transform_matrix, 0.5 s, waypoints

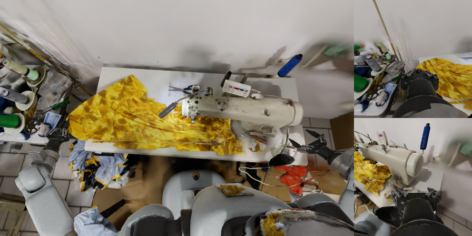R 297 -456 128, 74 31 -59, 38 -93 -1, 102. L 428 668 169, 92 -7 -39, -13 -98 -13, 9. Camera 135 152 1009, 31 -2 -95, -6 -100 0
right matrix: 0.552 0.376 0.744 0.297 0.218 -0.927 0.307 -0.456 0.805 -0.008 -0.594 0.128; gripper: 0.102
left matrix: 0.376 -0.131 0.917 0.428 -0.170 -0.983 -0.071 0.668 0.911 -0.129 -0.392 0.169; gripper: 0.009

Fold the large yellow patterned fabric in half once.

left matrix: 0.349 -0.151 0.925 0.433 -0.283 -0.958 -0.049 0.692 0.893 -0.245 -0.377 0.305; gripper: 0.000
